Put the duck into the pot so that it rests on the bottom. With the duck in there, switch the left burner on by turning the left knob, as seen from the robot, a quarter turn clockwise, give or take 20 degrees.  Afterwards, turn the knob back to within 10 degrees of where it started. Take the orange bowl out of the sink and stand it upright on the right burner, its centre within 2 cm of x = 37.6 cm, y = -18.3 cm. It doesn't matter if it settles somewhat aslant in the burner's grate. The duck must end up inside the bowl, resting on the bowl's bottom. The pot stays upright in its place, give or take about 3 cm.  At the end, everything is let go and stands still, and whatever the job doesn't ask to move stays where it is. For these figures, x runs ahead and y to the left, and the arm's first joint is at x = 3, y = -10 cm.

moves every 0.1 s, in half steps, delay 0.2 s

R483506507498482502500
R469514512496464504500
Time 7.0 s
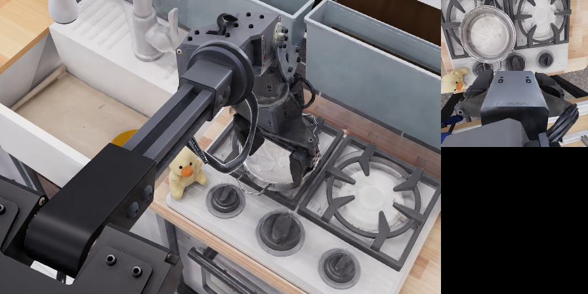C555 R513617330520598495425518564056

R456518522497440508500
R446520526497426512500
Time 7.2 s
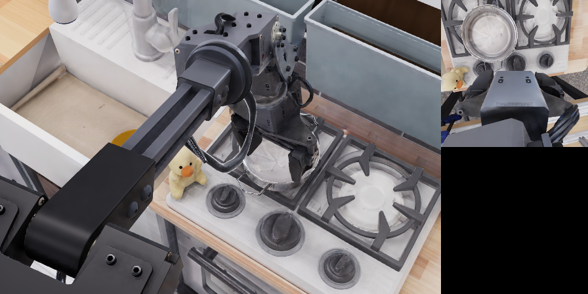C555 R511617331520598496419519555056

R448520524497424512500
R450522522495422512500
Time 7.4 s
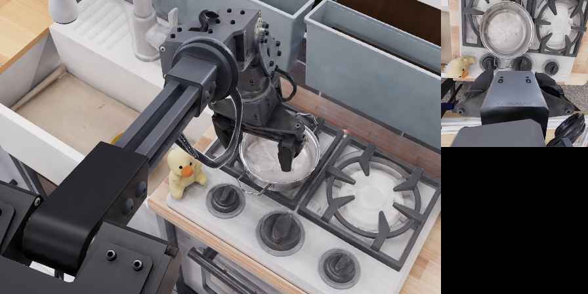C555 R505619334515599500404515525056

R454524522495424510500
R452526522495424512500
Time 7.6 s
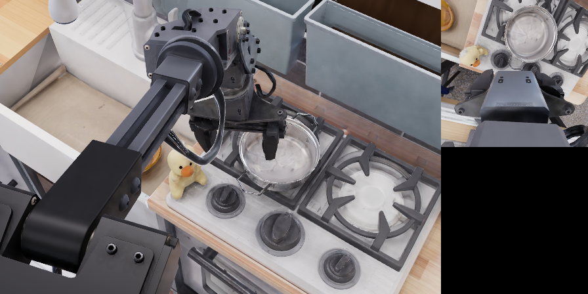C555 R502620336512599502401512503056

R448532524495424512500
R444536526495424512500
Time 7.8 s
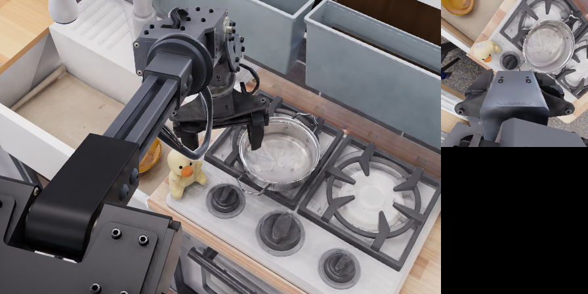C555 R497622338506600502405507468056

R450538522497450508500
R459540517498478504500
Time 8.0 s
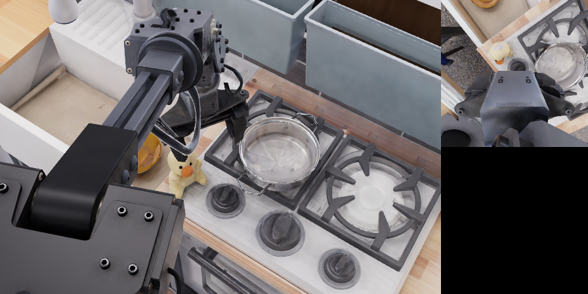C555 R493625340502600501414502449056

R477526510498492502500
R490514505
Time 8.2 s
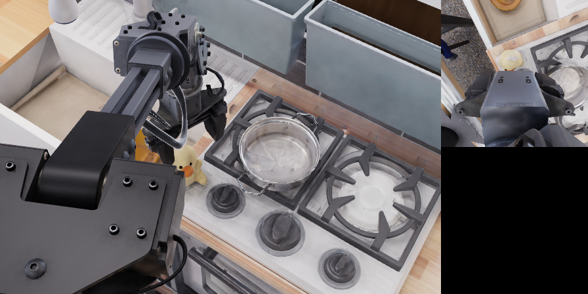C555 R489628342501600501419501442056

R496506502
R498506500
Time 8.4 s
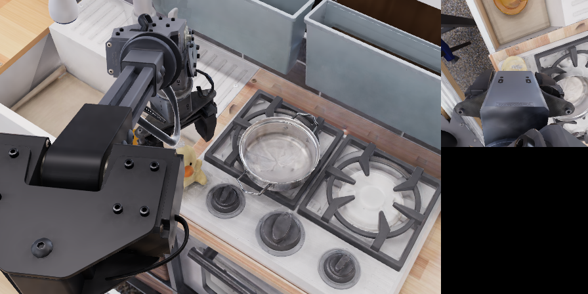C555 R488629342501600500419500441056

R498506500
R498504502
R500504502
hold
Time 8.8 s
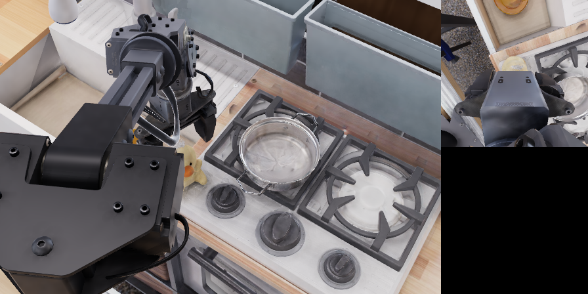C555 R488629342501600500420500441056

hold
hold
